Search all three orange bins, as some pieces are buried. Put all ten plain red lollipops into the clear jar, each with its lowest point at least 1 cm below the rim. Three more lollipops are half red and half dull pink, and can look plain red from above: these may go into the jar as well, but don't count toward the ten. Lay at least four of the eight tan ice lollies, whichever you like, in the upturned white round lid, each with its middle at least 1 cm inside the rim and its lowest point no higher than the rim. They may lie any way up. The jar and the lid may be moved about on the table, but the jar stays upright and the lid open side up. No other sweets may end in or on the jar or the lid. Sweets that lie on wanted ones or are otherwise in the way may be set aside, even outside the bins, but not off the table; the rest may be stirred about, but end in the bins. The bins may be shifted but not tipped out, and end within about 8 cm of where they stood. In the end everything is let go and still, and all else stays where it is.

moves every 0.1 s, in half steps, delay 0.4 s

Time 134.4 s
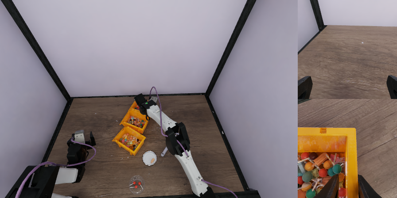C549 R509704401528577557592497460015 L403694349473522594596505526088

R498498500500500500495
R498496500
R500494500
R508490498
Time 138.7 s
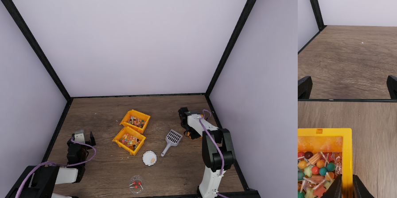C549 R585704351564577503503502400010 L403694349473522594596505526088

R509494454490510499490
R508494458490508501490
R508494460490508501534
R506494460490508501534
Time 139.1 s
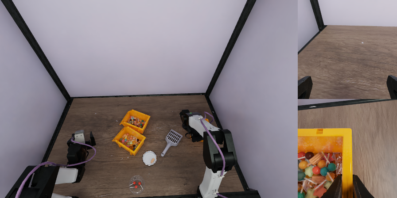C549 R587704346565576497493502400010 L403694349473522594596505526088

R506492462490508501530
R504492466492506502500
R504492468492506502500
R504492468494506502500
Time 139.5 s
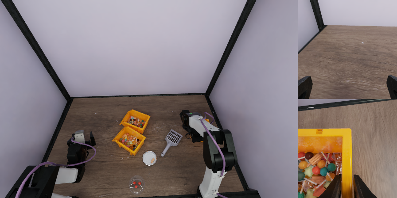C549 R587704345565576496492501400041 L403694349473522594596505526088

R504492468494506502500
R504492468494506502500
R504490470494506502500
R504490470494506502500
R503490474494506502500
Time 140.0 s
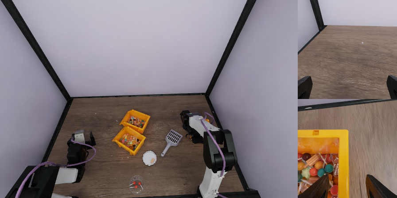C549 R587704345565576495492501400043 L403694349473522594596505526088

R503490478496506502500
R503492478496506502500
R503492480
R501492482
